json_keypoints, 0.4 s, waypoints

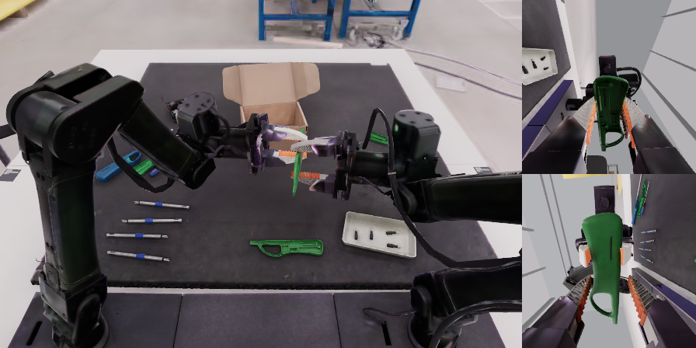R 223 -77 230, 22 97 -7, -11 -5 -99, 54. L 266 -74 230, -18 -98 6, 9 5 100, 33. Camera -220 -7 623, 73 0 -69, 0 -100 -1
{"right": {"points": [196.4, -193.8, 238.3, 226.7, -75.3, 266.6, 218.8, -78.8, 193.4]}, "left": {"points": [287.2, 43.8, 222.7, 267.9, -72.7, 256.7, 263.4, -75.3, 204.2]}}

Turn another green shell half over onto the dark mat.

{"right": {"points": [195.2, -214.2, 238.3, 225.6, -95.5, 266.0, 217.7, -99.5, 192.2]}, "left": {"points": [287.1, 58.3, 220.3, 260.5, -58.6, 232.4, 259.4, -58.7, 212.4]}}
